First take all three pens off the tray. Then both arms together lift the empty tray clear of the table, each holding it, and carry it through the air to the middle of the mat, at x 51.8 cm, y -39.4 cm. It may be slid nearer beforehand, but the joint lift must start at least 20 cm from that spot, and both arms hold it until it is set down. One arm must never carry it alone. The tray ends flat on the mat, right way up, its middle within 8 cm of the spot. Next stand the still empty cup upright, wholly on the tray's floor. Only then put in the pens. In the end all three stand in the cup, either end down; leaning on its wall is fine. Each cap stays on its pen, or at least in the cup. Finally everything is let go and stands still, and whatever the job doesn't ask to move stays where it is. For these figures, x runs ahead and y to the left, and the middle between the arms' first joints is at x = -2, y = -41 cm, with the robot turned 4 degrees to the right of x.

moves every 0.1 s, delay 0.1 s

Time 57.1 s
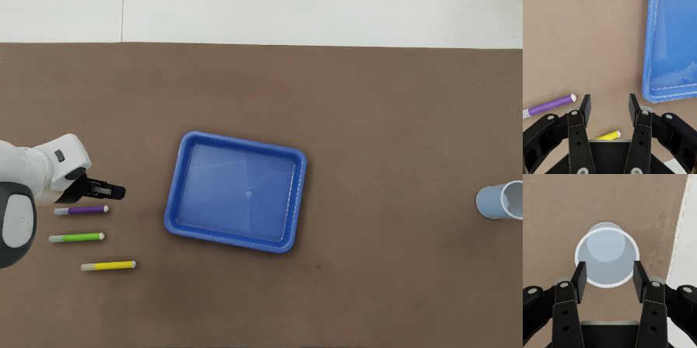C582 R658681268505600506600494504050e615582156 L423686267522598499596478481050e406583153

R520525493493497506500 L497492487497501499500
R507525491495498507500 L497492487497501499500
R499516491497498507500 L497492489497501499500
R496508491499498507500 L497493492
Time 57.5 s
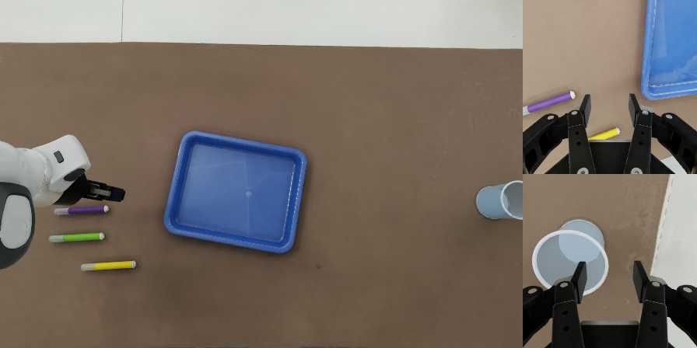C582 R665688269507600500600493506050e613584164 L422685265522597497596478481050e406583152

R496502492500499508500 L498496495
R495499492500499508500 L499499498
R495499491500499508500
R495500491500499508500
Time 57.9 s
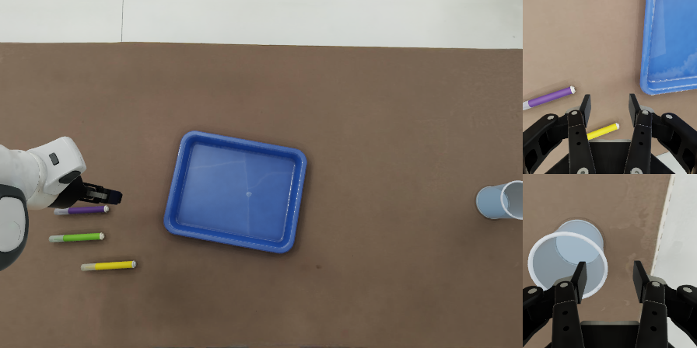C582 R665688269507600500600493506050e613585165 L422684264522597497596478481050e406583151

R495501490500499508500
R495501490500499508500
R495501490500499508500
R495501490500499508500
R495501490500499508500
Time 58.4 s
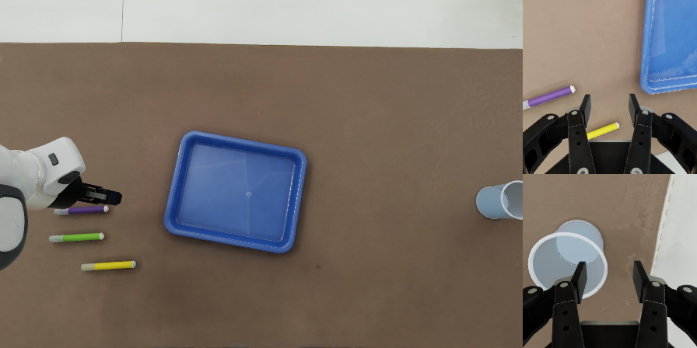C582 R665688269507600500600493506050e613585165 L422684263523597496595477481050e406583151

R495501490500499507500
R494500491499498506500
R493500494499499504500
R492499496500499503500
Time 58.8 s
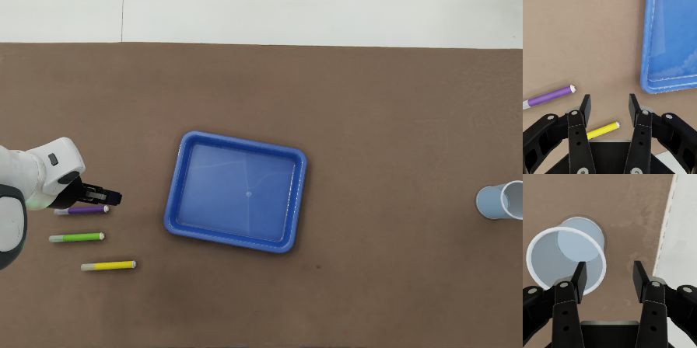C582 R665689268502600500600498506050e614585165 L422684263523597496595477481050e406583151

R492499497
R493499497
R493499497
R493499497
R493499497
R493499497
R493499496
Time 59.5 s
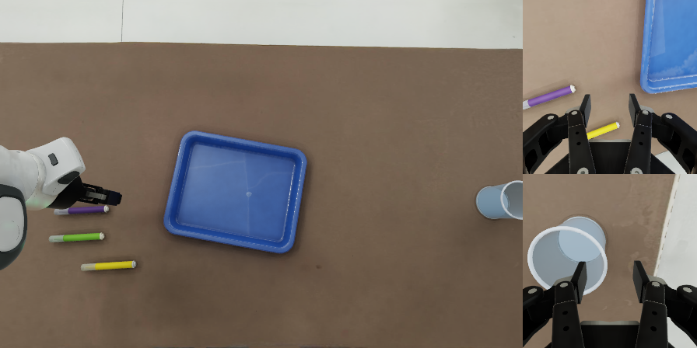C582 R665689268502600500600498506050e614585165 L422684263523597496595477481050e406583151

R495499496
R496498496
R497498496
R497498496
R497498497
R497498497
R497498497
R497498497
R497498497
R497497497
R497498497
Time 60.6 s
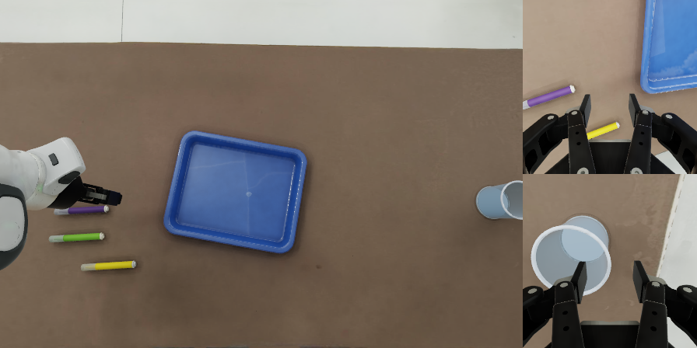C582 R664689267501600500600499507050e614585165 L422684263523597496595477481050e406583151

R498498498
hold
hold
hold
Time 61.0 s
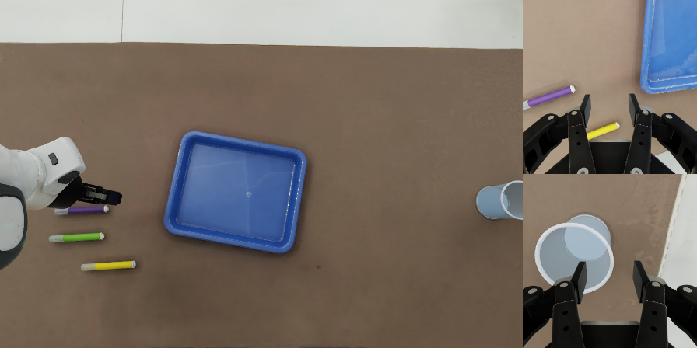C582 R663689267500600500600500507050e614584164 L422684264523597496595477481050e406583152

hold
R500507499
R500515499
R501522500
R502527502
R504527505
R506527507
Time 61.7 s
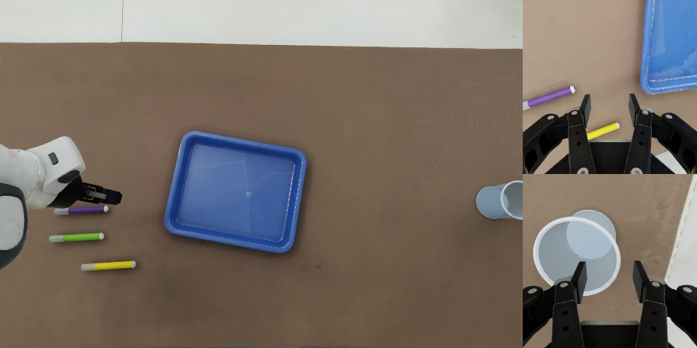C582 R662694264498600500600502507050e614584164 L422684264523597496595477481050e406583152

R508521508
R508516509
R508511509
R508509510
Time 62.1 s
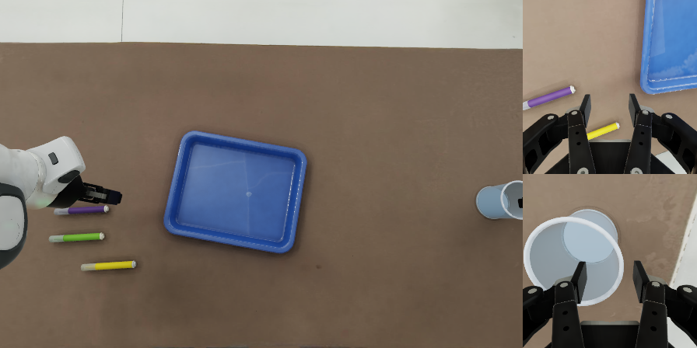C582 R661697264498600499600502507050e614585165 L422684264523597496595477481050e406583152

R508508509501500498460
R508508509500500497460
R508508509500500497460
R508508509500500497469
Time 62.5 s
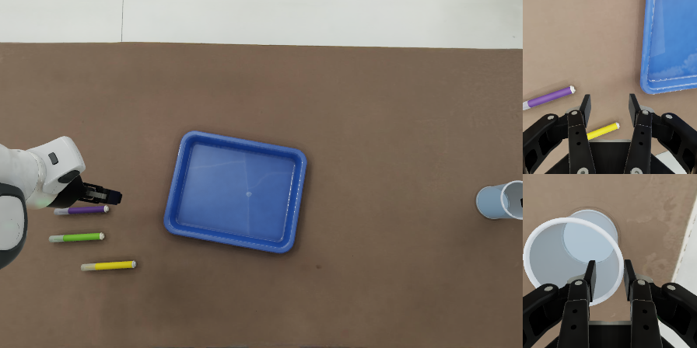C582 R661697264498600500600502507015e614585165 L422684264523597496595477481050e406583152

R508508509500500497485
R509508509500500497492
R509508509500500497493
R509508509500500497493
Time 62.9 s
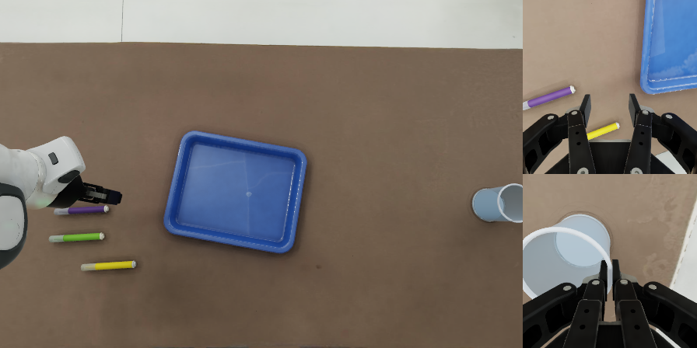C582 R661697264498600499600502507007e613585166 L422684264523597496595477481050e406583152

R509508509
R509508509
R509507509
R509507508
R508507507
R507507506
R507507505
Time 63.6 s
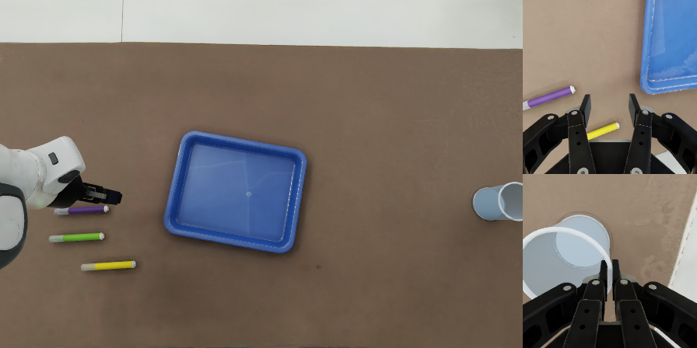C582 R662697265499600499600501507007e613585167 L422684264523597496595477481050e406583152

R506507505
R506497505
R506487505
R502466504
R497446503
R470446499
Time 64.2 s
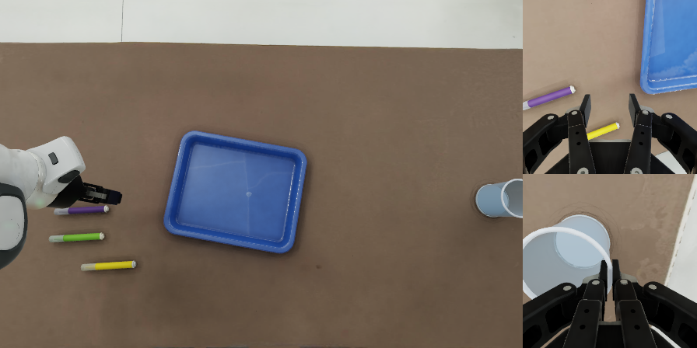C582 R663693268500600501600500508007e613585166 L422684264523597496595477481050e406583152

R443453496
R421468492
R410480490
R408488487
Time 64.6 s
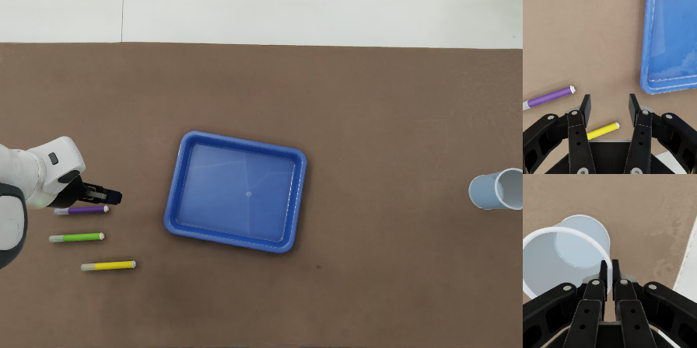C582 R644683272499600501600501509007e612583161 L422684264523597496595477481050e406583152

R411492485499502498493
R415492485499502498493
R418492486499502497493
R419491488500502497493
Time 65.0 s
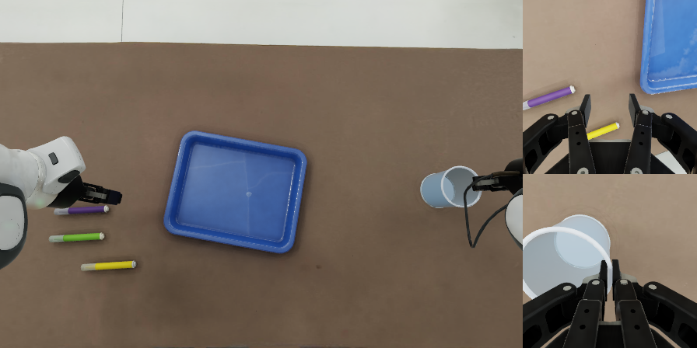C582 R614683272497600500600503509007e609582157 L422684264523597496595477481050e406583152

R420491489500502497493
R420491490500502497493
R420491491500502497493
R420491494500503497493
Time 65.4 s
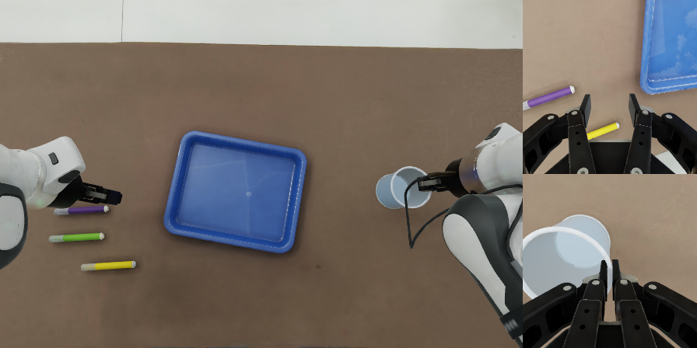C582 R587683270498600500600502510007e605582157 L422684264523597496595477481050e406583152

R419491497500503497493
R419493501500503497493
R418494504499503497493
R417495505499503498493
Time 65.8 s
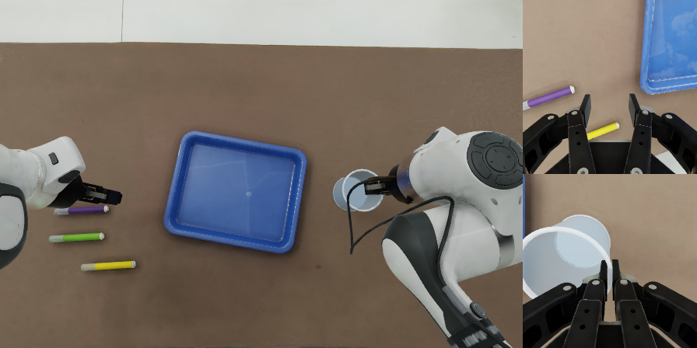C582 R561682269498600501599501510007e599583160 L422684264523597496595477481050e406583152

R415495505499503498493
R414495505498504498493
R413494505498504498493
R413493505498504498493
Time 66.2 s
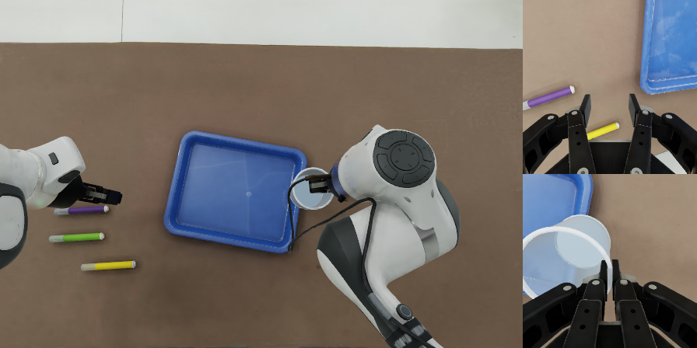C582 R535683270499600501599501510007e591587167 L422684264523597496595477481050e406583152

R413492506499504498493
R419495506499504498493
R424498506499503498493
R443509506499503498493
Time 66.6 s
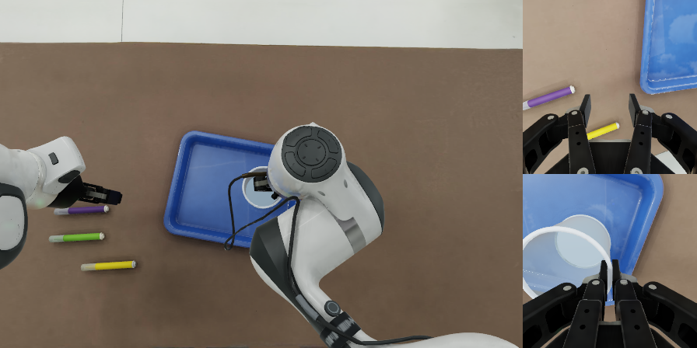C582 R509684270498600500599502510007e581593175 L422684264523597496595477481050e406583152

R460518506500504498493
R479519504500504497493
R490515503501504497493
R495503503502504498493
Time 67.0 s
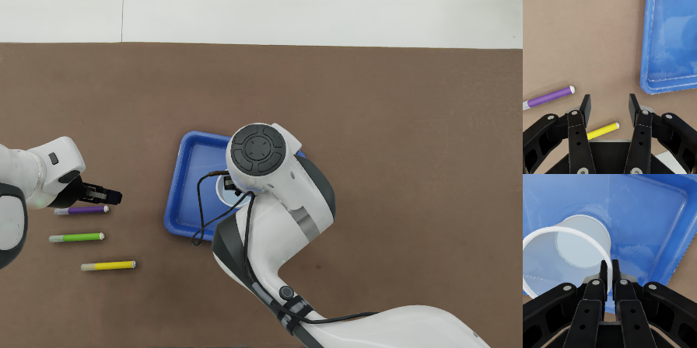C582 R500693271499600498599501510007e574599181 L422684264523597496595477481050e406583152

R496494502502503499493
R497488501503503499493
R497487501503503499493
R497488500503503499493
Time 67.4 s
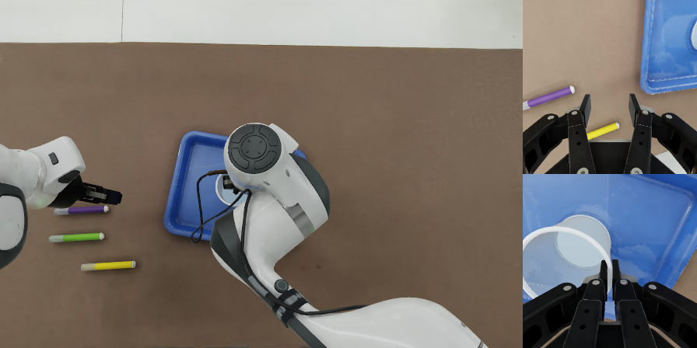C582 R499694272499600498600501510007e573601182 L422684264523597496595477481050e406583152

R498489500502503499493
R498489500502503499493
R498489499502503499493
R498489499502503499493
R498489499502503499493
R498489499502503499493
R498489499502503499493
R499490499502503498493
R500492498502502498493
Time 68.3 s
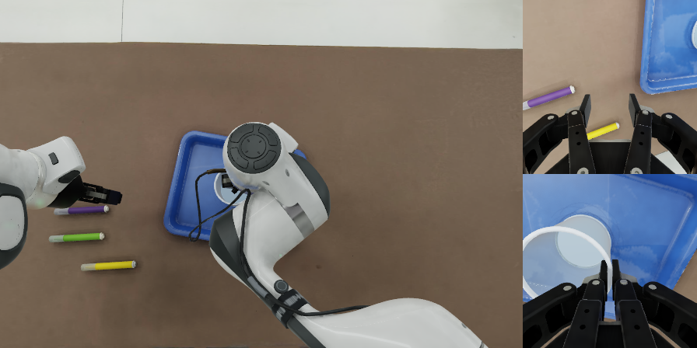C582 R498693272498600499600502508007e573601182 L422684264523597496595477481050e406583152

R503494498
R506496498
R507497499
R507497499
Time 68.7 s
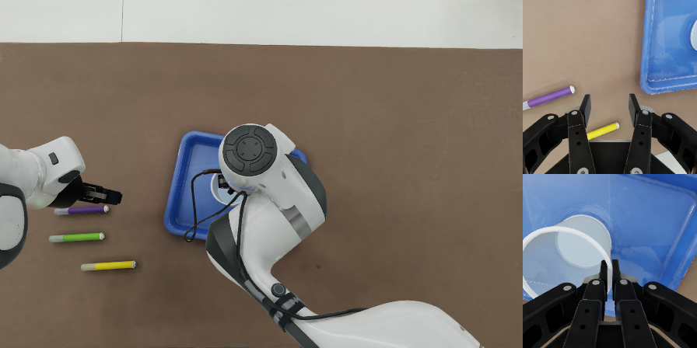C582 R497692272498600499600502507007e573601181 L422684264523597496595477481050e406583152

R507497499
R507497499
R507497499
R507497499
R507497499
R506498498
R505499498
R504500498
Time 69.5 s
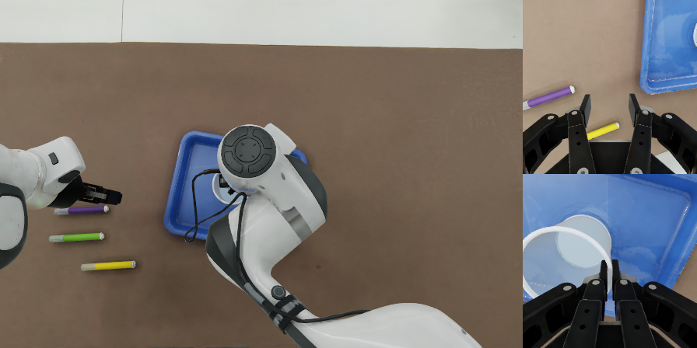C582 R498691272500600500600500507007e573600181 L422684264523597496595477481050e406583152

R502501498
R501501499
hold
hold
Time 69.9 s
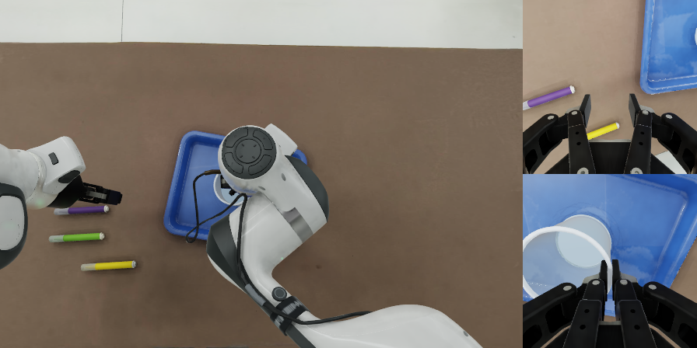C582 R499691271501600500600499507007e573600181 L422684264523597496595477481050e406583152

R500507499
R500513499
R500517500
R499519501 L500501499
R497515504
R495511505
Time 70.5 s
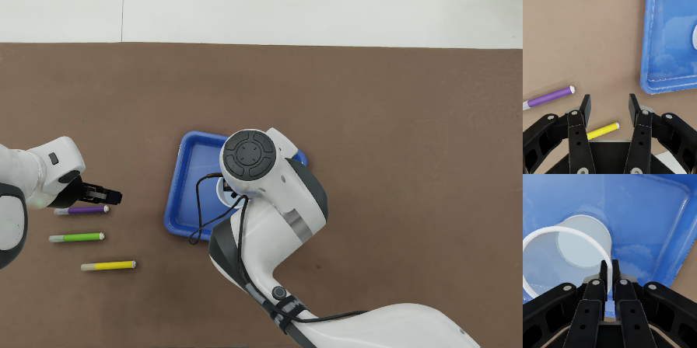C582 R500695270502600498600498507007e573600181 L422684264523597496595477481050e406583152

R494508506
R494506507
R494506507502500502539
R494505507502500502539
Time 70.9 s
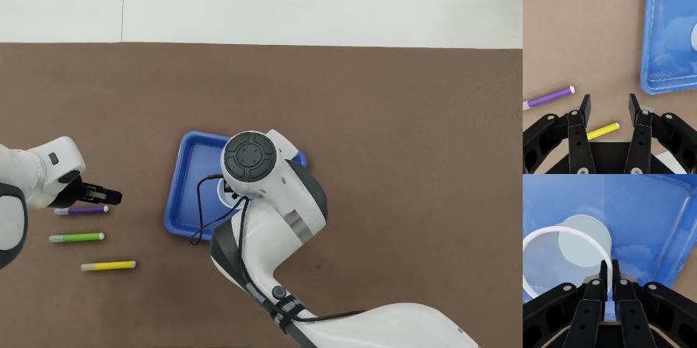C582 R500696270502600498600498507007e573600181 L422684264523597496595477481050e406583152

R494505507502500502539 L500502499
R494505507501500502526
R494496506501500502512 L497503497499504502500
R494487506 L495504494498509505500
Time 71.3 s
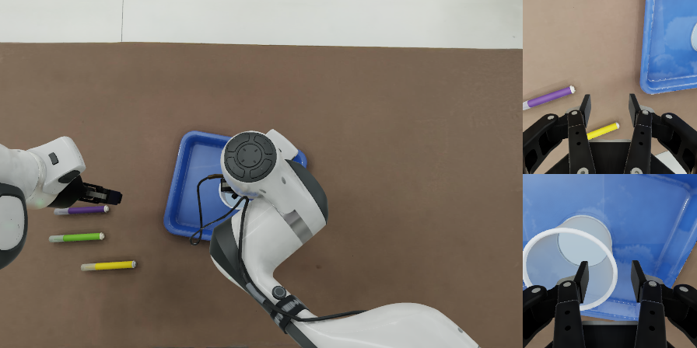C582 R500696270502600499600498507047e573600180 L422684264523597496595477480050e406583152

R495466506 L490506489496518510500
R496448505 L487506487495525513500
R513440502 L484506485493532516500
R529439499 L482507485492536518500
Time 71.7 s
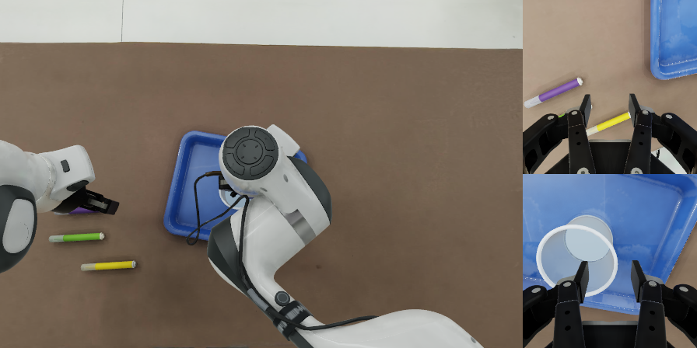C582 R500684270501600500600499507046e575597178 L418686258508599488592488462050e407583152

R548455497 L481509485491539520500
R562471494 L481510486490540520500
R570484491499497501500 L481511486489540520500
R573490487499496501500 L481512485489540520500
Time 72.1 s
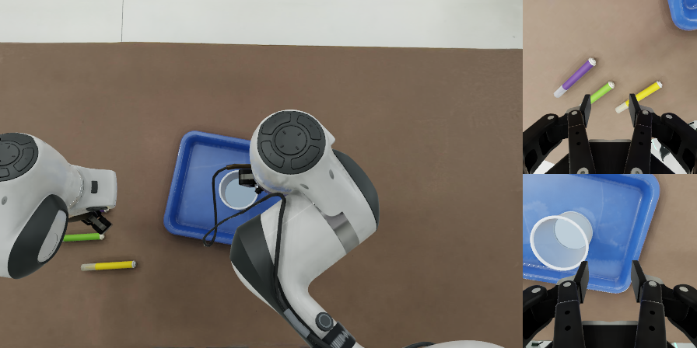C582 R516671270502600500600498504046e583591172 L412687252479596481571501429050e408583152

R572490486500496501500 L480513483489540520505
R570489486500496502500 L480514480489541520505
R566488488501496502500 L480515479489539520506
R563488489502496503500 L480514478490538520500
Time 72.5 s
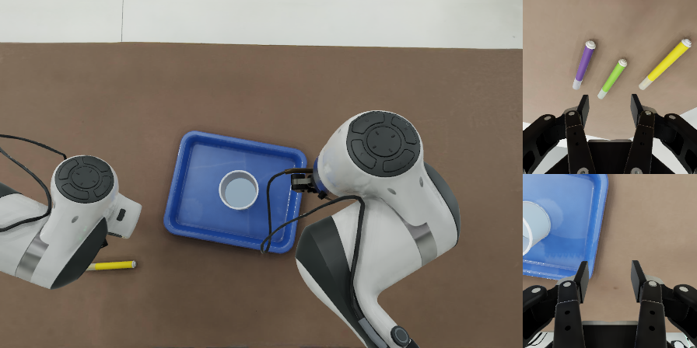C582 R538667267502600498600498504046e593585163 L406691247452586484537504407055e410583152

R554490491502496502500 L483523481493531516500
R546492493502496502500 L486532485495525511500
R532495496502496502500 L490539490497517506500
R523497499502496502500 L494542495498510502500
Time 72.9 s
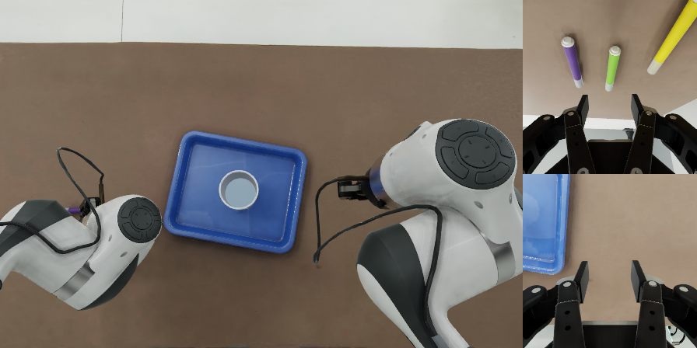C582 R555663264502600498600499504046e600582156 L402698242436577493511500401056e411583151

R512499501502496501500 L497539499499506500500
R505500504502496501500 L499538503500503499500
R500501505502496501500 L500535504
R499501506502496501500 L499533504
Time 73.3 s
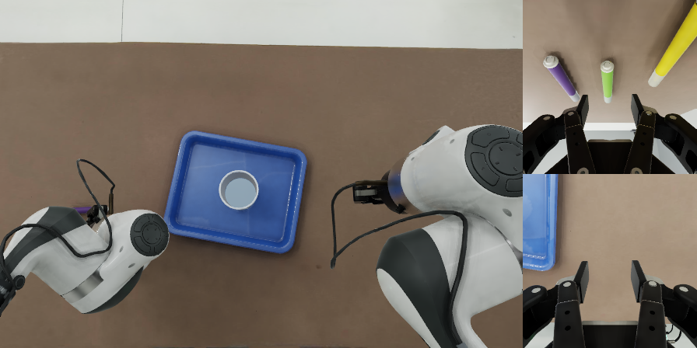C582 R558663263502600498600499504046e602582154 L401706241435576495507499400056e410584154

R499500506502496501500 L499529504
R499500507502496501500 L498527504
R499500507502496502500 L498520504
R499500507502496502500 L499516504
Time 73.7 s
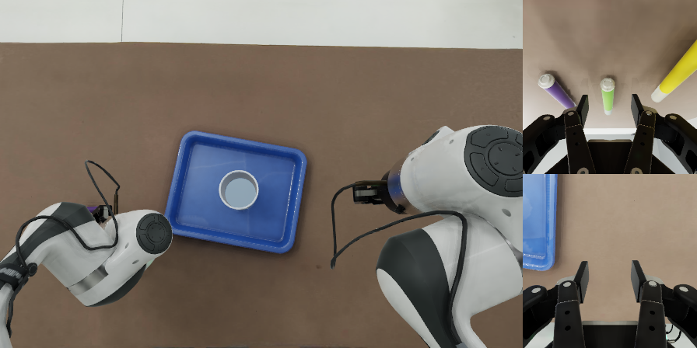C582 R558663263502600498600498504046e602582154 L401712241435576494507499400056e410585158

R499500507502496502500 L500512504
R499500507502496502500 L500510504
R499500507502496502500 L500509504
R498500506502497501500 L500509504
